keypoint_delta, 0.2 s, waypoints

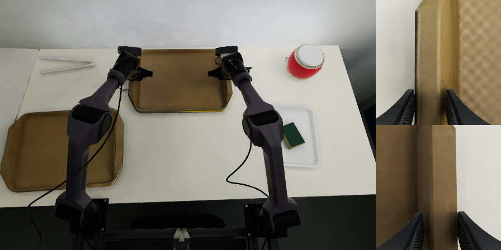R 192 893 577, 11 92 37, 99 -13 4, 31. L -212 891 566, -14 92 36, 99 14 3, 30. Camera 942, 2 93 36, 100 -2 0

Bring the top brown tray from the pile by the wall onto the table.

R500487500530495501470503499 L500488499470494501530503503
